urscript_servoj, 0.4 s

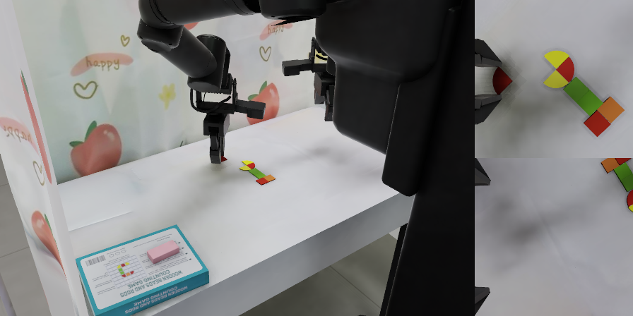R joints -19 -40 55 -115 55 88 92, 334 -233 112, 0 1 -100, 86 -51 0, 106. L joints -75 14 -124 -72 6 15 -48, 436 63 37, 0 0 -100, -69 72 0, 33. Camera -466 644 674, 69 -50 -52, -59 -81 0
servoj([-0.3384, -0.6985, 0.9610, -2.0033, 0.9519, 1.5335, 1.6092]) # right
rq_move(2) # right
servoj([-1.3107, 0.2473, -2.1593, -1.2654, 0.0961, 0.2580, -0.8351]) # left
rq_move(175) # left

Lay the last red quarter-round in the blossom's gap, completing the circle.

servoj([-1.2758, 0.2009, -2.1410, -1.2464, 0.0983, 0.2920, -0.8357]) # left
rq_move(185) # left
